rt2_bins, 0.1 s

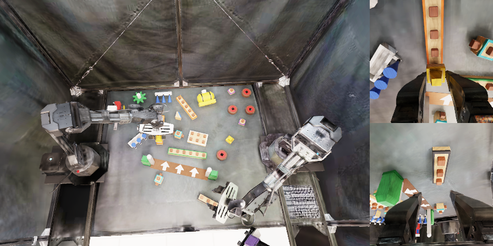R -193 -103 78, 25 43 -87, -86 51 0, 47. L 99 123 51, 0 -1 -100, -7 -100 1, 31. Camera -276 10 1033, 42 -2 -91, -5 -100 0

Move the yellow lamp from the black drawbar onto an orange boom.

0 128 128 128 128 128 128 69 128 128 128 128 128 128 255
